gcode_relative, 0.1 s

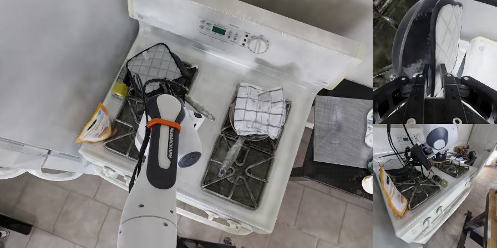R 775 226 108, 77 40 -50, 37 36 86, 21. Camera 451 92 954, 22 4 -97, 19 -98 0

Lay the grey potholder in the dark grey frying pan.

G91 G1 X-8.4 Y-4.4 Z2.3 A-0.1 B0.1 C0.0 S21.5
